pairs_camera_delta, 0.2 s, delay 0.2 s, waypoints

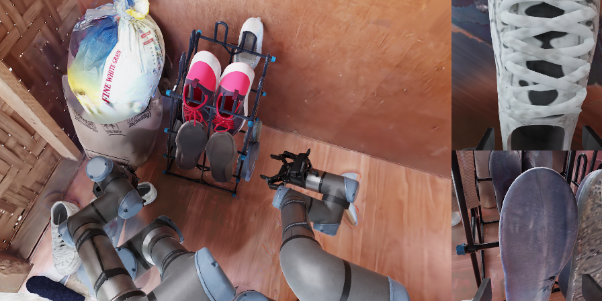R 147 57 1145, -82 -23 53, 47 -79 38, 88. L -321 155 1175, 14 34 93, -34 -87 36, 87. Camera 1227, 11 -41 -91

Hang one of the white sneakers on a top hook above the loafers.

R: position x=+0 y=+0 z=+0 rotation rx=-0.1 ry=+0.1 rz=-0.1 | L: position x=-11 y=+7 z=+6 rotation rx=-1.1 ry=-2.7 rz=+0.8 grip=+1
